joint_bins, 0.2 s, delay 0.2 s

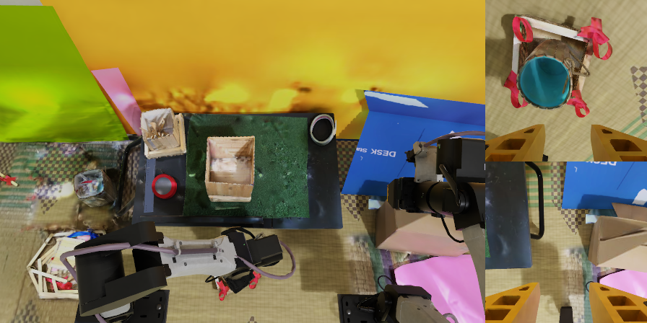R joints -2 61 63 -69 -1 -1, 230 -315 393, 41 0 -91, -2 -100 -1, 35. L joints -71 104 51 -38 1 -17, 89 48 168, -1 1 -100, -81 -58 0, 31. Camera -30 36 1069, 43 0 -90, 2 -100 1

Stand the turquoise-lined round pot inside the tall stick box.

127 127 128 129 128 128 95 128 128 128 128 128 128 81
